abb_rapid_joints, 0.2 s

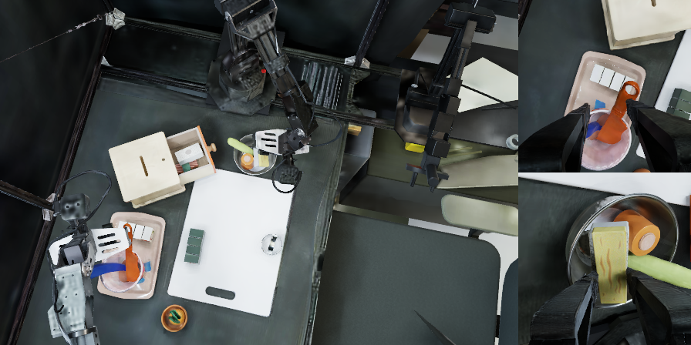R joints 45 -5 42 -22 67 44, -106 -261 66, 41 9 -91, 88 22 42, 22. L joints 26 2 -5 -2 65 1, 200 50 262, 17 -43 -89, -91 -41 2, 29. Camera -154 107 1286, 4 -24 -97, -98 -20 1
T_ROB_R: MoveAbsJ [45.1,-4.7,42.4,-22.2,67.0,43.6], vmax, fine, tool0;
T_ROB_R: g_MoveTo 22.5;
T_ROB_L: MoveAbsJ [26.2,1.9,-5.3,-1.8,64.5,1.1], vmax, fine, tool0;
T_ROB_L: g_MoveTo 28.8;

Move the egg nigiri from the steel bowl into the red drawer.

T_ROB_R: MoveAbsJ [45.3,-7.2,40.0,-21.5,70.9,41.6], vmax, fine, tool0;
T_ROB_R: g_MoveTo 20.2;
T_ROB_L: g_MoveTo 30.0;
